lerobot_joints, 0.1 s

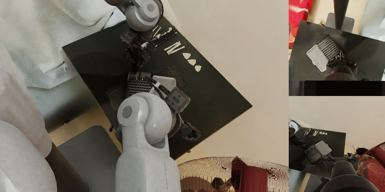R joints -40 20 -10 136 115 -35 66, 407 -205 175, 53 10 -84, 18 -98 -1, 89. L joints 143 70 -77 -88 -4 -13 53, 435 98 59, -10 2 -99, -26 96 5, 8. Camera 123 -398 850, 30 42 -86, 82 -57 1
{"right_j1.pos": -40.0, "right_j2.pos": 20.0, "right_j3.pos": -9.8, "right_j4.pos": 136.4, "right_j5.pos": 114.8, "right_j6.pos": -35.3, "right_j7.pos": 65.5, "right_grip.pos": 100, "left_j1.pos": 142.7, "left_j2.pos": 70.1, "left_j3.pos": -76.7, "left_j4.pos": -88.2, "left_j5.pos": -4.0, "left_j6.pos": -13.5, "left_j7.pos": 53.2, "left_grip.pos": 9}

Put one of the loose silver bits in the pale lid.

{"right_j1.pos": -40.0, "right_j2.pos": 20.0, "right_j3.pos": -9.8, "right_j4.pos": 136.4, "right_j5.pos": 114.8, "right_j6.pos": -35.3, "right_j7.pos": 65.5, "right_grip.pos": 100, "left_j1.pos": 142.8, "left_j2.pos": 69.9, "left_j3.pos": -76.7, "left_j4.pos": -88.4, "left_j5.pos": -4.3, "left_j6.pos": -13.1, "left_j7.pos": 53.2, "left_grip.pos": 8}
